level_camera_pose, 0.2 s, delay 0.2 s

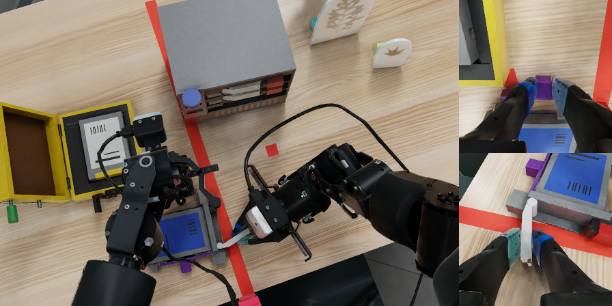R 14 804 43, -73 51 -46, -54 -1 84, 8. L -99 798 129, -2 99 12, 97 0 24, 15. Camera 817, 0 98 22, 100 0 0
R503701261427551454446499584008 L475699282498599512597500524015

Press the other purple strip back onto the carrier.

R503701261427551454446499584000 L476700280498599511597500523000
